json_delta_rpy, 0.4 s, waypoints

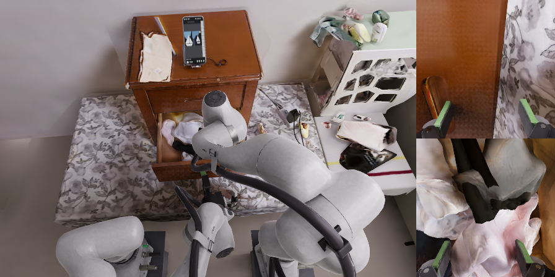R 405 -59 231, 8 -3 -100, -13 -99 2, 88. L 278 -4 131, 91 22 -35, -34 -8 -94, 91. Camera -104 -31 1187, 48 1 -87, -1 -100 -1

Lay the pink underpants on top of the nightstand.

{"right": {"position": {"x": 1.5, "y": -0.7, "z": -15.1}, "rotation": {"roll": 0.7, "pitch": -1.4, "yaw": 0.4}, "grip": 0.29}, "left": {"position": {"x": -18.5, "y": -4.8, "z": -23.0}, "rotation": {"roll": -0.7, "pitch": 3.4, "yaw": -0.4}}}
